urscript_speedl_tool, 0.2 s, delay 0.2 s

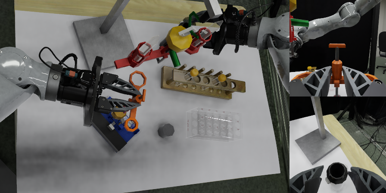R 440 772 429, -71 64 28, 36 0 93, 46. L 249 692 190, 99 -8 -14, -14 0 -99, 16. Camera 924, 35 90 26, 93 -37 0

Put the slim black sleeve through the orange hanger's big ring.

speedl(in_tool([0.000, 0.001, 0.002, 0.00, 0.00, 0.00]), a=5) # right
rq_move(102) # right
speedl(in_tool([0.000, 0.000, 0.000, 0.00, 0.00, 0.00]), a=5) # left
rq_move(255) # left
